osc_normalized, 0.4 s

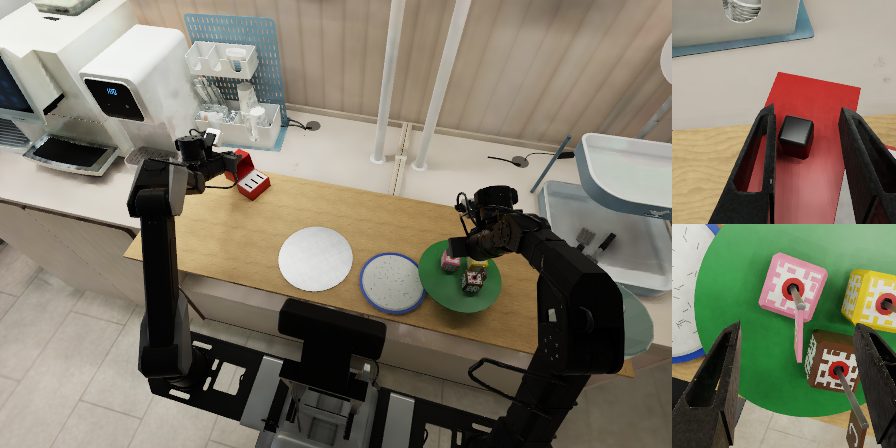R 389 -216 199, 37 14 -92, 35 -94 0, 54. L 595 465 148, 90 -10 -43, -10 -99 3, 29. Camera -95 -41 904, 56 15 -82, 26 -97 0

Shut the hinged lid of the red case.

[-0.061, -0.114, 0.305, -0.004, -0.061, -0.082, -0.20, -0.069, -0.130, 0.027, 0.387, -0.019, -0.192, 0.34]
